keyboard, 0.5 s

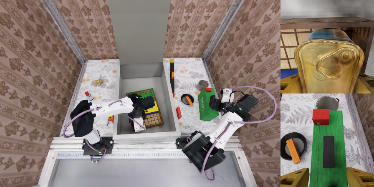R 445 669 321, 8 71 70, 99 1 -12, 44. L -41 765 247, -3 100 -2, -98 -3 -21, 54. Camera 845, -3 87 50, 100 3 0

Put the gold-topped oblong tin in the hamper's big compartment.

R> x1 L> f13 x40
